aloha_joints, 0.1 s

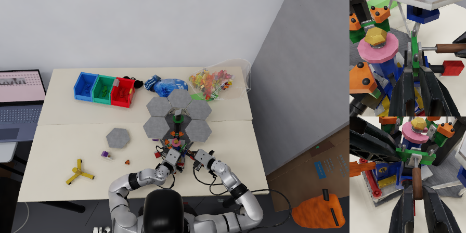R joints -24 -79 18 -22 55 23 23, 310 -122 129, 58 65 -49, 81 -55 23, 9. L joints -59 29 -50 -22 -81 38 52, 318 -60 120, 75 -51 -41, -56 -83 0, 6. Camera -16 -21 1102, 47 -2 -88, -1 -100 1
[-1.022, 0.507, -0.865, -0.385, -1.409, 0.671, 0.906, 0.07, -0.425, -1.372, 0.315, -0.383, 0.954, 0.409, 0.408, 0.12]

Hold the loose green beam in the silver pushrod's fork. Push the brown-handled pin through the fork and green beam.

[-1.022, 0.507, -0.865, -0.385, -1.409, 0.671, 0.906, 0.00, -0.428, -1.371, 0.317, -0.382, 0.954, 0.412, 0.408, 0.00]
